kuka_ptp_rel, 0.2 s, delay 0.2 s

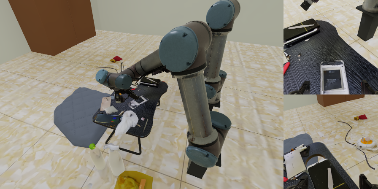R joints 73 -83 159 -218 -91 -172, 435 -232 121, 75 -25 -62, -39 -92 -10, 88. L joints 75 -67 106 -116 -131 -66, 494 57 85, -34 -59 -74, -84 53 -4, 88. Camera 147 796 719, 29 -73 -61, -93 -37 1

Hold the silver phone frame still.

R: PTP_REL {A1 0.03, A2 2.30, A3 -0.03, A4 -2.54, A5 0.09, A6 -0.84}
L: PTP_REL {A1 0.05, A2 0.57, A3 0.16, A4 -0.49, A5 -0.49, A6 -0.26}
